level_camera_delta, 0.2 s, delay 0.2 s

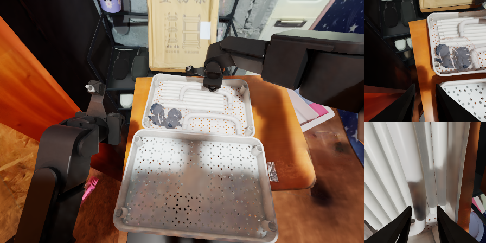R 134 508 467, 15 97 17, 22 -20 95, 35. L -178 388 233, 11 69 71, 99 1 -17, 29. Base. Camera 558, 1 86 50, 100 -1 0

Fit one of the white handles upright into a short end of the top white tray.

R500511501500500500501 L500500500500500500501 B500500500
